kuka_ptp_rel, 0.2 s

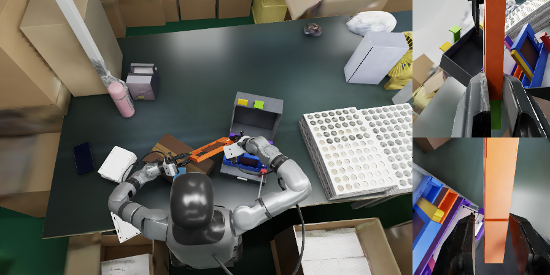R joints -119 -89 115 -16 29 -1 30, 329 -138 212, 50 42 -76, 73 27 63, 29. L joints -52 65 -72 13 -30 -58 -9, 282 36 191, 27 -96 10, -72 -27 -63, 14. Camera -131 -30 1120, 47 0 -88, -5 -100 -2

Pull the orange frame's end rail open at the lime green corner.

R: PTP_REL {A1 -1.24, A2 -2.32, A3 -0.26, A4 -0.80, A5 -0.14, A6 -0.49, A7 2.05}
R: GRIP(29.9)
L: PTP_REL {A1 0.00, A2 0.03, A3 0.02, A4 -0.01, A5 -0.09, A6 0.00, A7 -0.09}
L: GRIP(0.0)
